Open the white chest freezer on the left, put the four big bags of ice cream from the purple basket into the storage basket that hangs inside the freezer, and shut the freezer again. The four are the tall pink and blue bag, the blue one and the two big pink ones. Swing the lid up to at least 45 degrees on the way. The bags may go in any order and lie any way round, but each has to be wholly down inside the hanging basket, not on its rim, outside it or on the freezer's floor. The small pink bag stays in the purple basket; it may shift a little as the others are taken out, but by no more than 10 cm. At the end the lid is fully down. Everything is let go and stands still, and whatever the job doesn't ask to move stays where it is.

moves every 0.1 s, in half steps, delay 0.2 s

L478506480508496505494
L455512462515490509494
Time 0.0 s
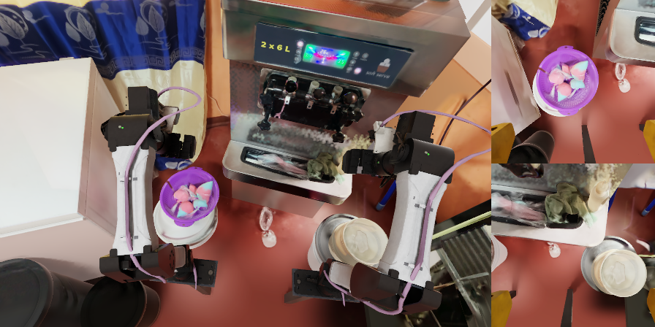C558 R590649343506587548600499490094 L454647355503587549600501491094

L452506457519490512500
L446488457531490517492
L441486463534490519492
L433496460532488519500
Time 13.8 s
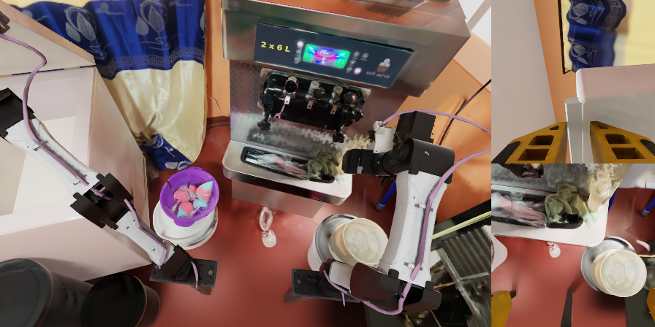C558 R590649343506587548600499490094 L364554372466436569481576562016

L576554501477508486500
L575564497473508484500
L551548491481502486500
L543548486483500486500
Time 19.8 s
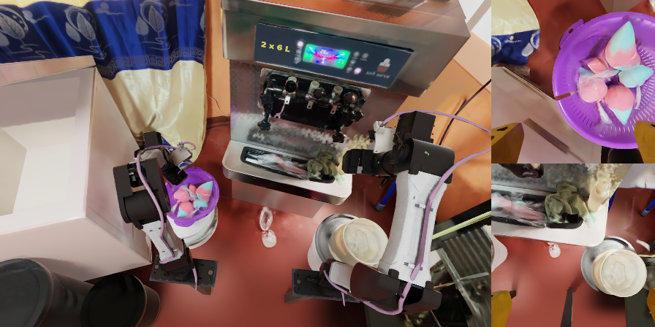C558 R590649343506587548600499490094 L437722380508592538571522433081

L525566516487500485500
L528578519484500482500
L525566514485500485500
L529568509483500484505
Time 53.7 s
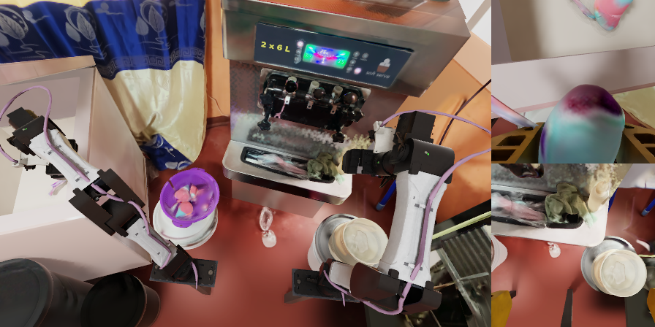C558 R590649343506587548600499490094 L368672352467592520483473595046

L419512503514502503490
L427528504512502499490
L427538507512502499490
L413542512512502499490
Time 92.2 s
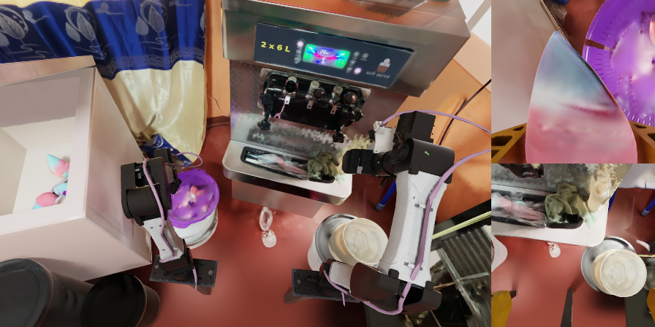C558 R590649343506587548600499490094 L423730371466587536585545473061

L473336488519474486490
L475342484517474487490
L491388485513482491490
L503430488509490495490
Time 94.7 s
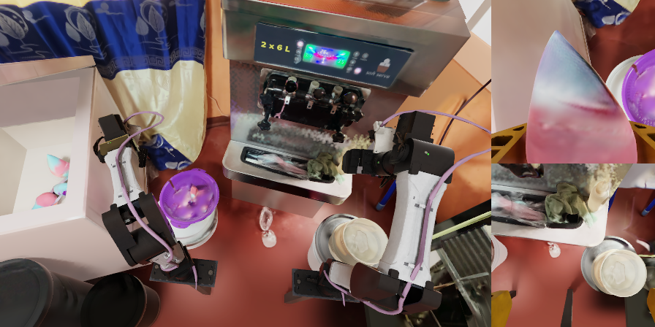C558 R590649343506587548600499490094 L404678368463581545593536511060

L466498471502492482490
L460510478502494482490
L452518480502494482490
L432516476503492484490
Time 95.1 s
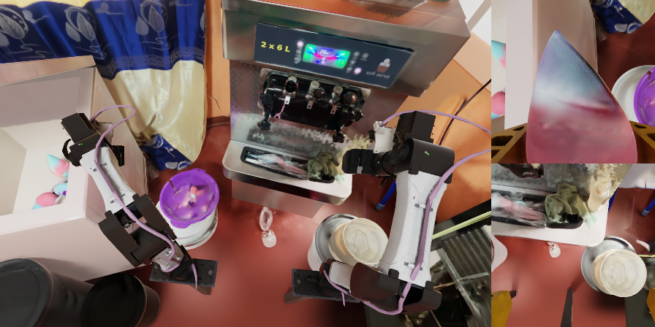C558 R590649343506587548600499490094 L393671361462580546592530524060

L445514481501494488490
L449512483503496488490
L445512483505496488490
L432512480507494487490
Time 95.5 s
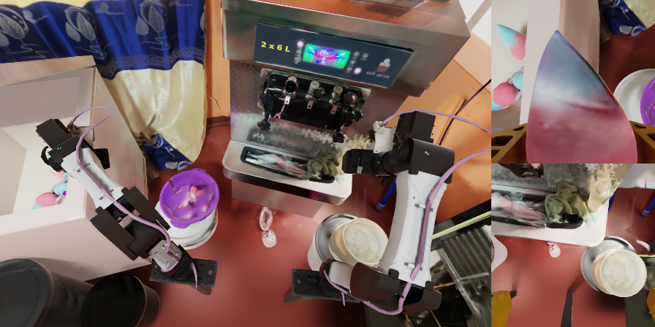C558 R590649343506587548600499490094 L383671357462581545591525532060

L443516481503494488490
L445516483505496488490
L445514485505496486490
L433512482507494485490
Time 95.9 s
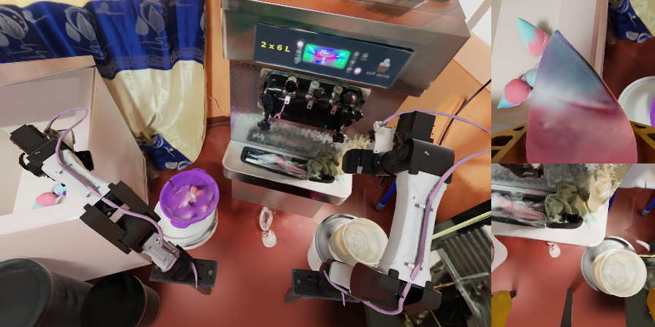C558 R590649343506587548600499490094 L372671354462580546590521539060

L445516481505494486490
L447520481505494486490
L449520483505496484490
L431516482509494485490
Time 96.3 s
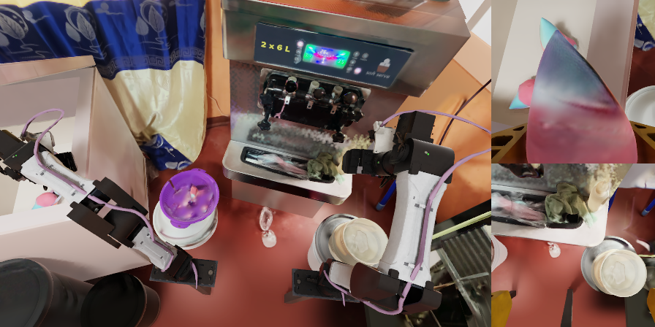C558 R590649343506587548600499490094 L360670351461579547588517545060

L447520481507494487490
L449532481505494484490
L449536489506494482490
L428536492510492483490
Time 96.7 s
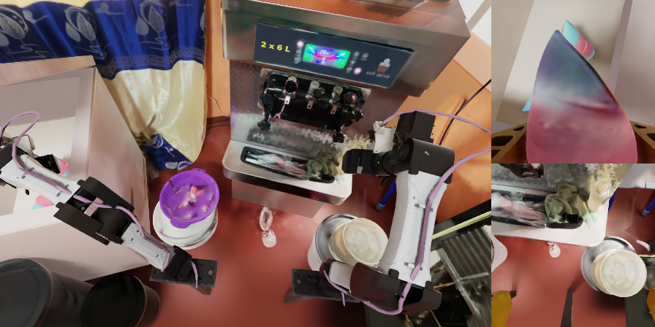C558 R590649343506587548600499490094 L348670347460578548585512551060

L449538491508492483490
L455554492506492482490
L458564502506494482490
L445570511507494485490
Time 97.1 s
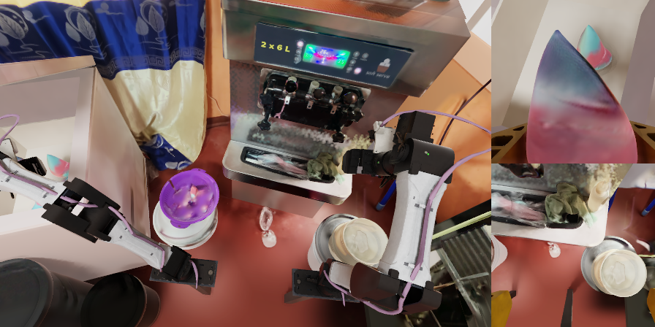C558 R590649343506587548600499490094 L337672345460578548583508555060

L457564508507496485490
L465576511505496486490
L468578517505496490490
L463582531505498492490
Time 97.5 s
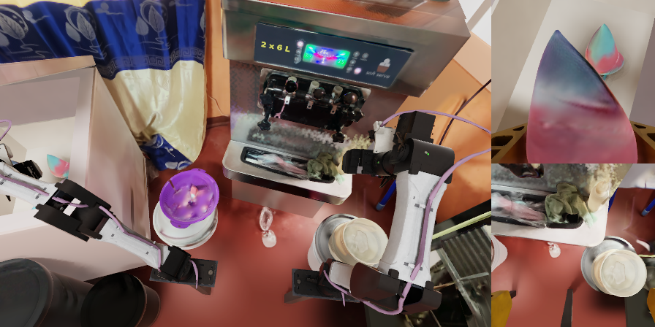C558 R590649343506587548600499490094 L330678347461578549582504558060

L467570527505500494490
L471578530505500494490
L477580536
L474586544
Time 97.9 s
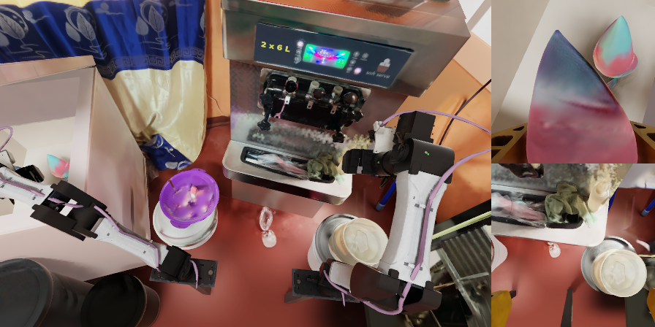C558 R590649343506587548600499490094 L325688348463579548580501560060

L480578538
L479586536
L475582536
L466586539
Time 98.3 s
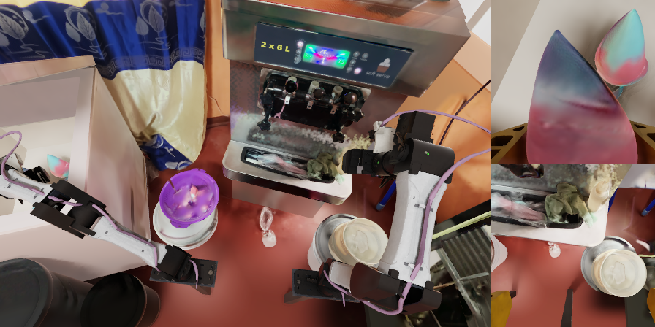C558 R590649343506587548600499490094 L322700353464579549580500560060

L477572530
L481576528
L482576526
L478570526
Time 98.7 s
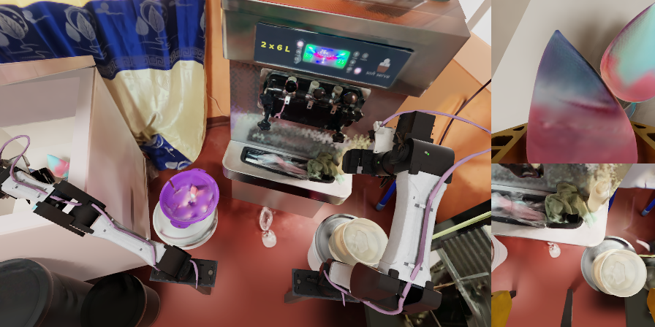C558 R590649343506587548600499490094 L318709358464579550581499559060

L482572522
L490570519
L490564517
L495548512
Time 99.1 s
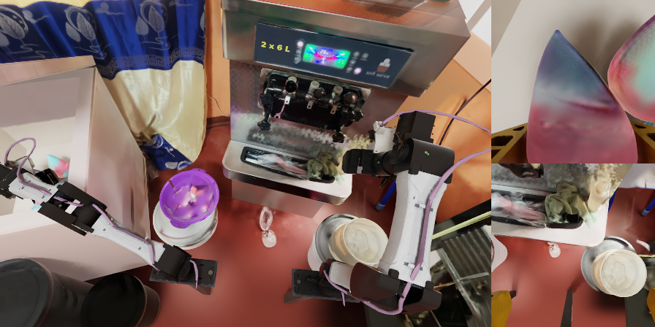C558 R590649343506587548600499490094 L315716361463578551581499559060

L499540508
L502532502
L502528502
L504530502
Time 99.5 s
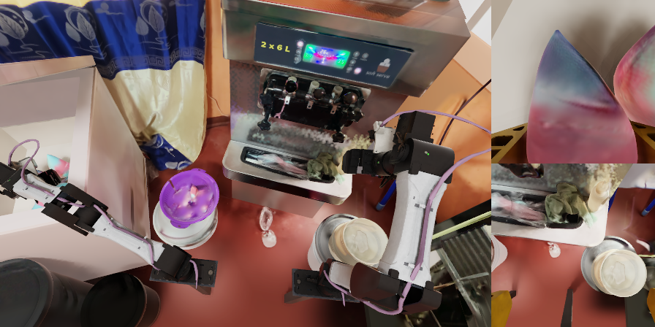C558 R590649343506587548600499490094 L313720363463578551580500559060

L504530500
L506532501496500496525
L504526500496500496525
L504514500498500498522
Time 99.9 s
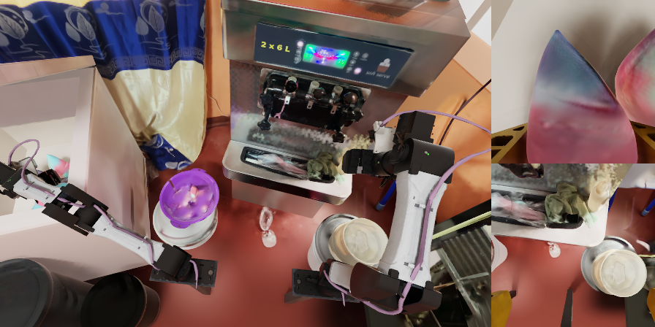C558 R590649343506587548600499490094 L313721363463578550580500560061

L504508500
L504506498
L504506496
L516484483
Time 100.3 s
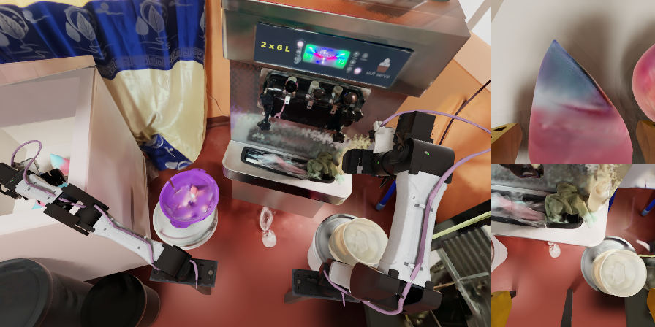C558 R590649343506587548600499490094 L313723364463578550580500560083

L525462468
L534420453498504504500
L535374451499512514500
L525330446499522530500
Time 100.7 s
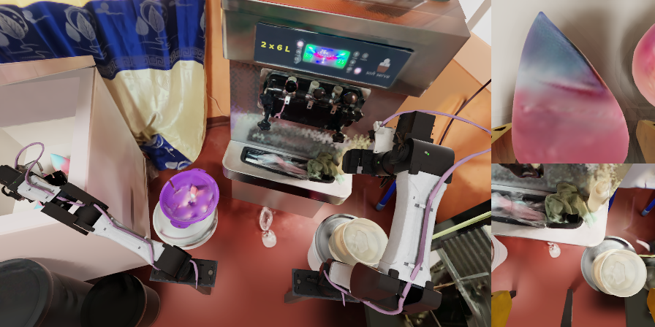C558 R590649343506587548600499490094 L316726363466580549580498560084

L505348462501520530500
L511344463501526534500
L530356461497532534500
L552356453493540532500
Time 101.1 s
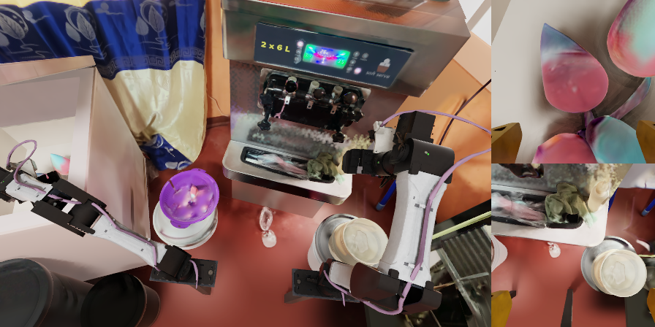C558 R590649343506587548600499490094 L321712355465580548583503556084

L563338445493542535500
L546366460497534530500
L558374459495534528500
L572388458494536528500
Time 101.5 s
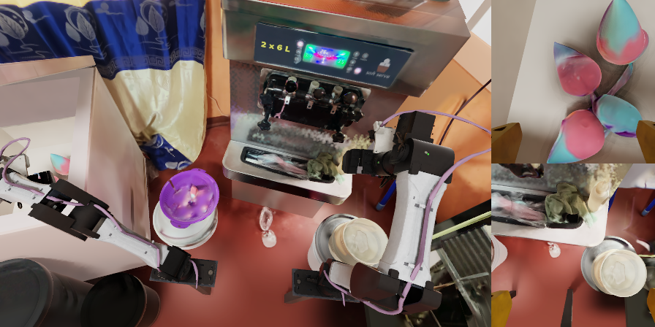C558 R590649343506587548600499490094 L326692348460576551589518542084

L595390446490540527500
L606372441491542531507
L578390459495534528507
L582396461495536528500
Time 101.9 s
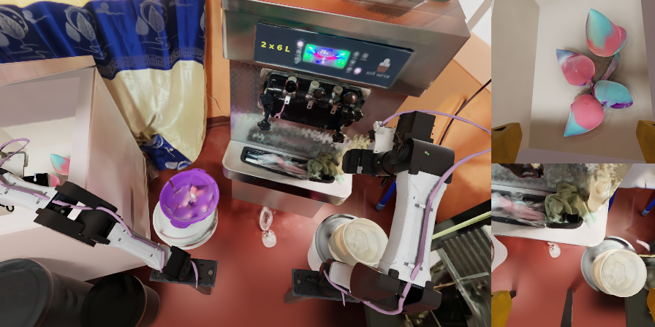C558 R590649343506587548600499490094 L335678341459573554591531527085

L592408460494538524500
L611408448490540523500
L615392444492542527500
L619386446491542529500
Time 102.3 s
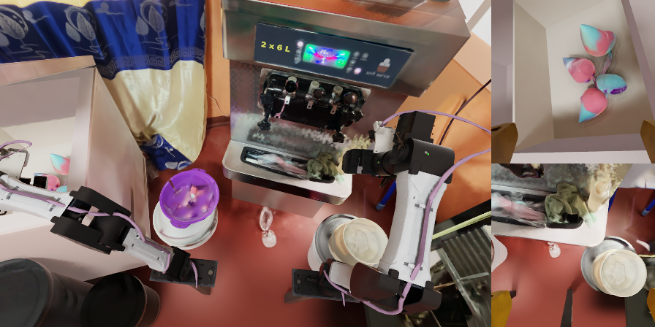C558 R590649343506587548600499490094 L345663334457569558589545512090

L591420468496534520500
L561454487499524510500
L538476501502516504500
L528484503502510502500
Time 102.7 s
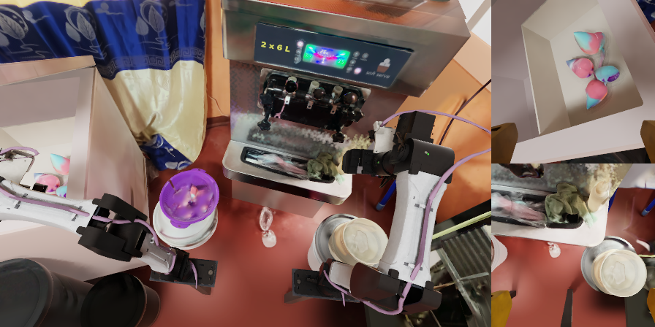C558 R590649343506587548600499490094 L356649326457566561583556498090

L524482502504508502500
L524482502504506502500
L520482500504506502500
L516482497
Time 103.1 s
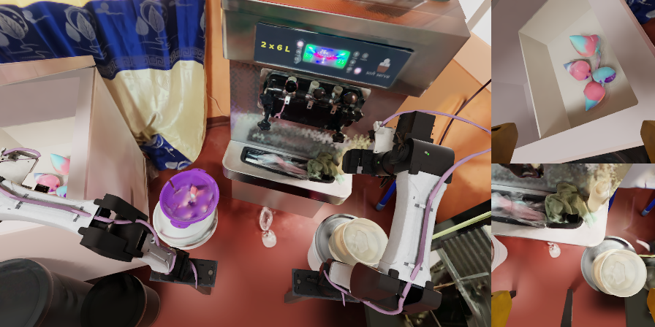C558 R590649343506587548600499490094 L359649327459567563582557493090

L510488497
L504496498
hold
hold
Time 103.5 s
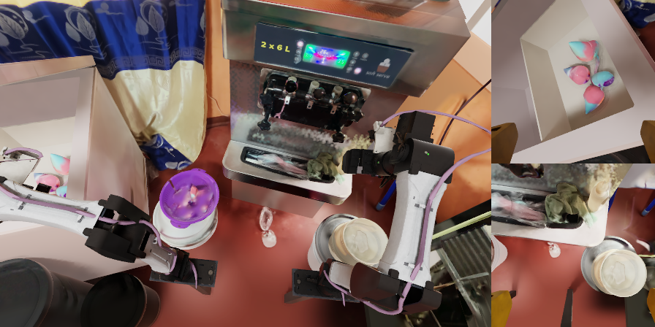C558 R590649343506587548600499490094 L361646326460565564581558492090

hold
L513462509499498514500
L528424519497498528500
L544384528496496542500
L549360535495494552500
L543352532495490556500
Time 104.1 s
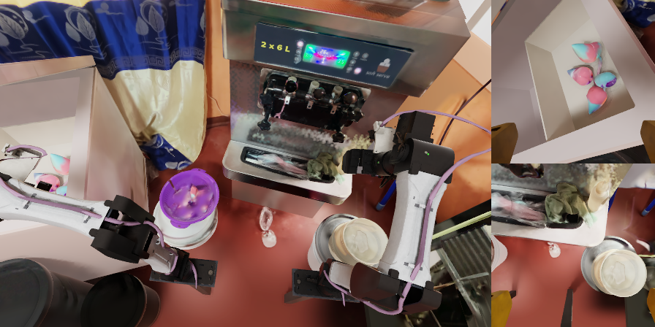C558 R590649343506587548600499490094 L364641328457563565578562491090

L534354527495488556500
L526362522495484554500
L524366522497484554500
L524366522497482554500
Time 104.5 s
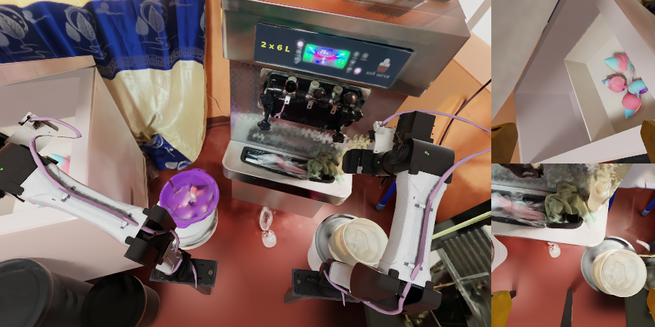C558 R590649343506587548600499490094 L376618335443549565557581488090

L526360520497482556500
L499368534497482556500
L465390551496480550500
L418452561493480532500
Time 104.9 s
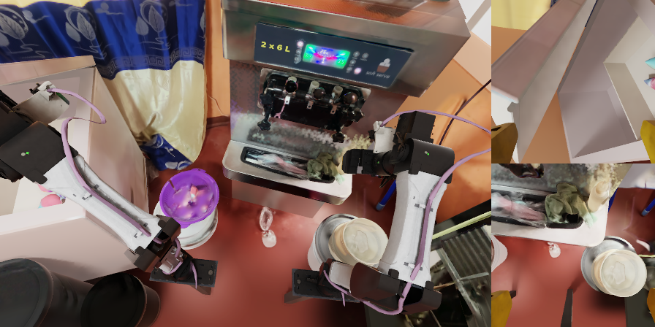C558 R590649343506587548600499490094 L385596341431531566532594489090

L392500565493480515500
L393522555493484507500
L406516544499486508500
L418506537505490510500
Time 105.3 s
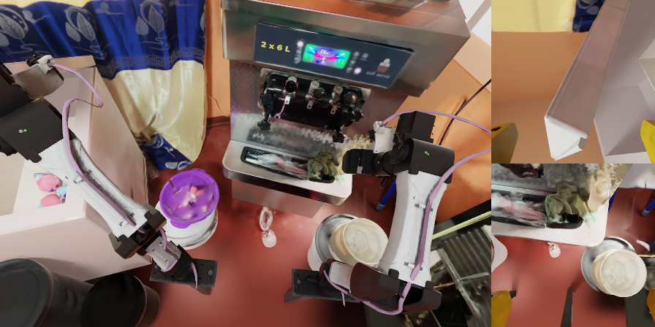C558 R590649343506587548600499490094 L379588351426523563518597486090

L434514516505490509500
L443530505503490506500
L461552490494488495500
L480558474489488487500
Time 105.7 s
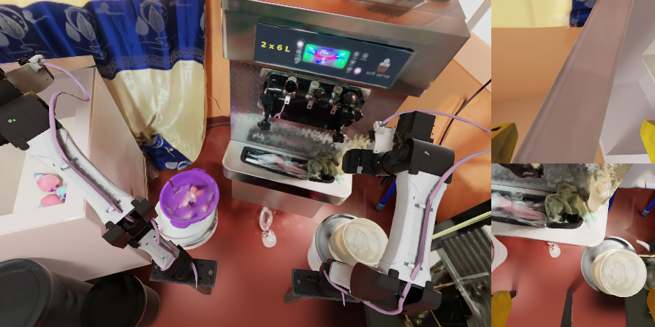C558 R590649343506587548600499490094 L369592356424523561518597486090

L491564465486486481500
L498574460484486478500
L502586452480486474500
L504594450479484470500
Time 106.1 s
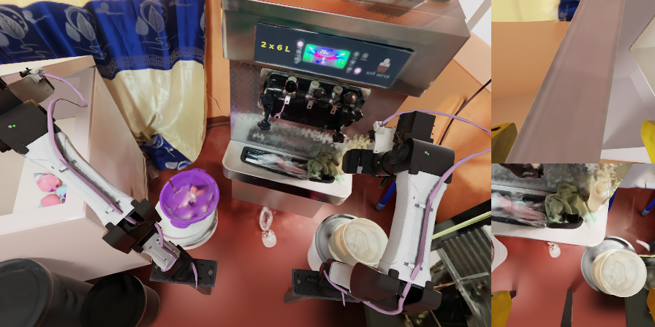C558 R590649343506587548600499490094 L367600353424529558523596482090

L507600448475484466500
L509604447475484466500
L513612445473484461500
L517620441472484459500
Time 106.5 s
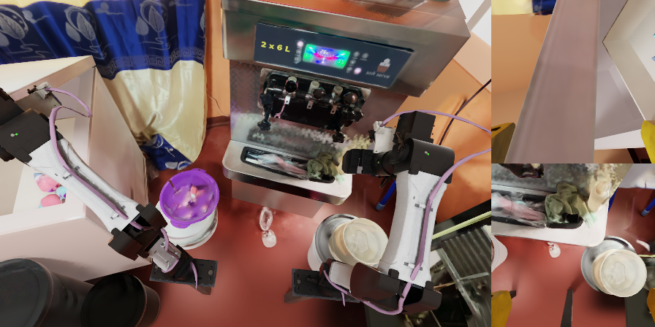C558 R590649343506587548600499490094 L370609347426541553533591476090

L512602453475486466500
L516606451473486463500
L519612449472486459500
L516602455475486464500
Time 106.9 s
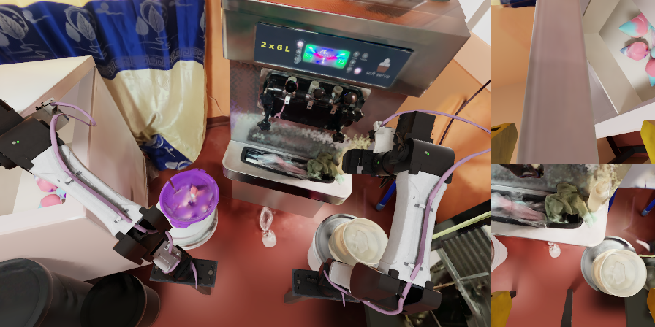C558 R590649343506587548600499490094 L372619340430554546545584470090

L523612450472486459500
L529622444468486453500
L527612450470486457500
L533622445468486453500
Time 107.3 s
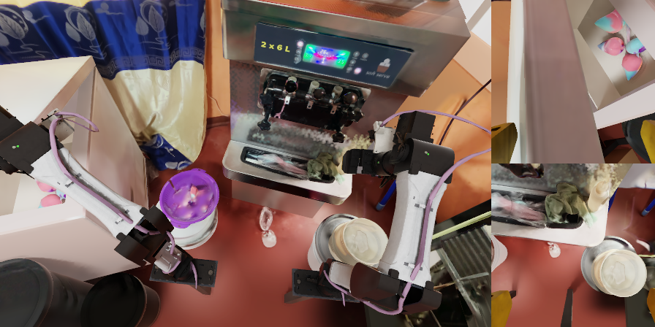C558 R590649343506587548600499490094 L374627336434563541553578466090

L537632441464486449500
L535620445468486453500
L541628441465486447500
L546638438463486442500
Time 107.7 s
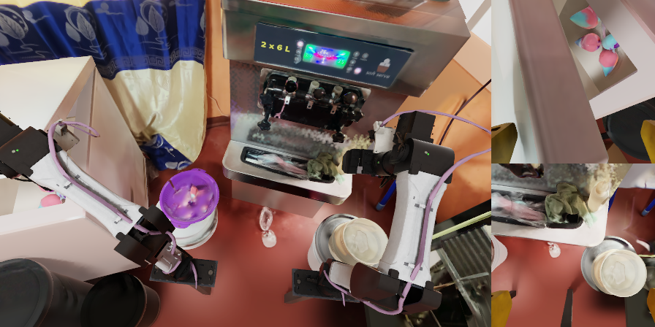C558 R590649343506587548600499490094 L376635332440572535562570463090

L545626442465486447500
L550638438463486440500
L552646434462486436500
L550630440463488440500
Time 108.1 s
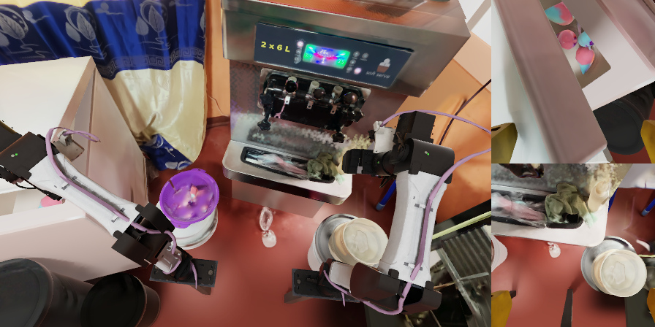C558 R590649343506587548600499490094 L377643329446579530569561461091

L549618444465488445500
L551628444463488440500
L554644441460488434500
L553634445462490436500
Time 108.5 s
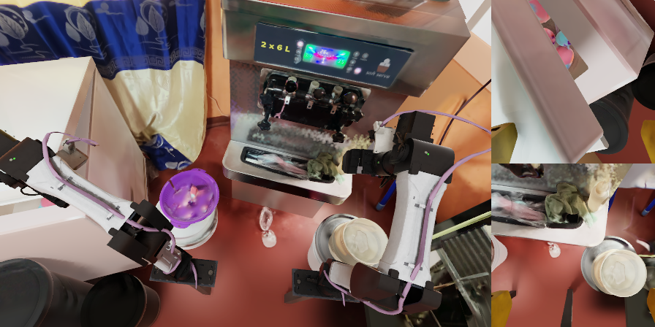C558 R590649343506587548600499490094 L379651326455586525576551460091

L551624446463490440500
L549632450463490438500
L547642450464490436500
L546630452465492441500
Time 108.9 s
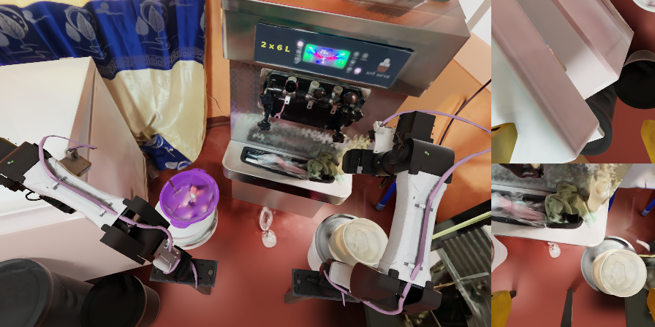C558 R590649343506587548600499490094 L380660324464591520582541459091

L540632455465492441500
L536628461467492443500
L533622465469494447500
L529622468470494449500
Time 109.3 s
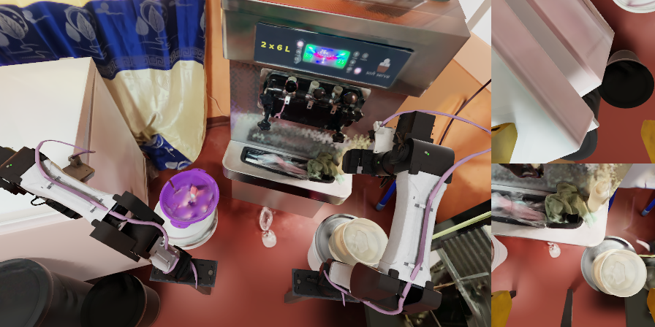C558 R590649343506587548600499490094 L381668322473595515586531459091

L525616470472496453500
L524610474474496455500
L529604472474496457500
L535598471474496457500
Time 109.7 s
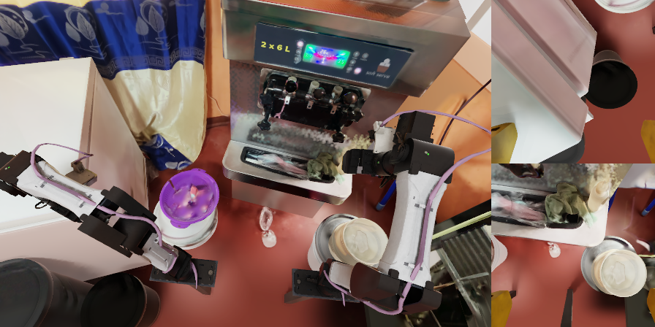C558 R590649343506587548600499490094 L381677321485598509589518458091

L541596470474498455500
L547594466472498453500
L535550473479498468500
L524508478486498481500
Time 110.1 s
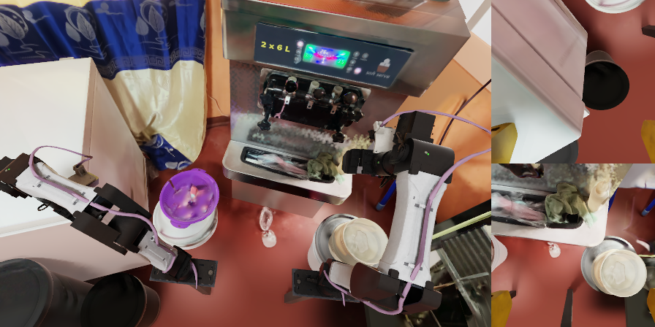C558 R590649343506587548600499490094 L381682320490599507590512458091

L514472483491498493500
L505436488495498506500
L507418485502498520500
L522414478507498531500
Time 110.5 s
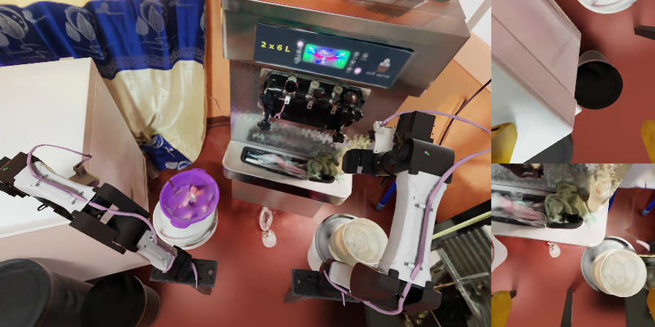C558 R590649343506587548600499490094 L383681319494600505591508458091

L543424468509496533500
L552436462509496533500
L529470472504498520500
L505496486499498510500
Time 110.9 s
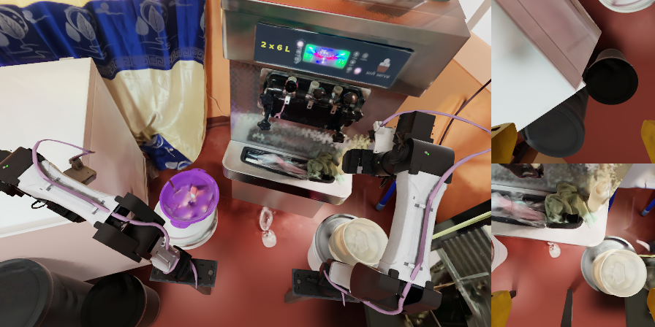C558 R590649343506587548600499490094 L387665317477596513588527460091

L486514497
L486522501494498497500
L488520499494498497500
L488520499492498497500
